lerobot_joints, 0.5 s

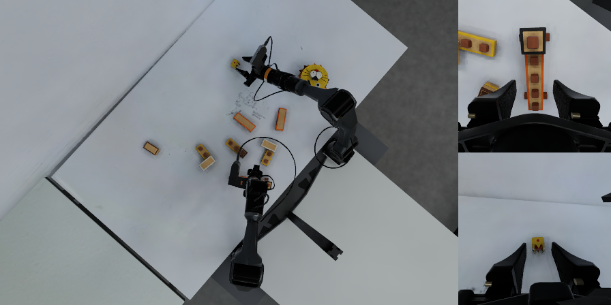R joints -6 113 -60 -33 -26 24, 521 -288 56, 85 16 -50, 18 -98 0, 47. L joints -58 93 -67 4 66 -88, 179 46 90, 2 -2 -100, -50 87 -3, 55. Camera 284 52 1340, 3 -3 -100, -75 -66 0
{"right_j1.pos": -5.8, "right_j2.pos": 112.9, "right_j3.pos": -59.8, "right_j4.pos": -33.4, "right_j5.pos": -26.2, "right_j6.pos": 23.9, "right_grip.pos": 48, "left_j1.pos": -58.4, "left_j2.pos": 92.9, "left_j3.pos": -66.7, "left_j4.pos": 3.8, "left_j5.pos": 66.0, "left_j6.pos": -88.2, "left_grip.pos": 56}

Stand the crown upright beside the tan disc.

{"right_j1.pos": -5.6, "right_j2.pos": 113.3, "right_j3.pos": -60.5, "right_j4.pos": -33.5, "right_j5.pos": -26.3, "right_j6.pos": 24.4, "right_grip.pos": 48, "left_j1.pos": -57.9, "left_j2.pos": 94.5, "left_j3.pos": -66.2, "left_j4.pos": 3.4, "left_j5.pos": 65.9, "left_j6.pos": -88.9, "left_grip.pos": 57}
